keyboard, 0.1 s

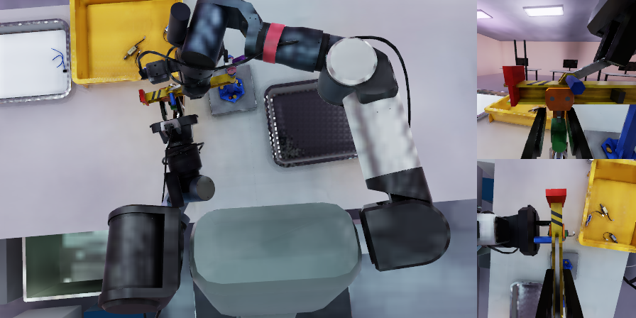R -118 881 292, -25 97 -6, -22 0 97, 9. L -181 963 267, -23 -15 96, 97 -3 23, 26. Camera 1138, 0 99 11, 100 0 0

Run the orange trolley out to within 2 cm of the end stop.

R> x1 L> a8 s2 x1
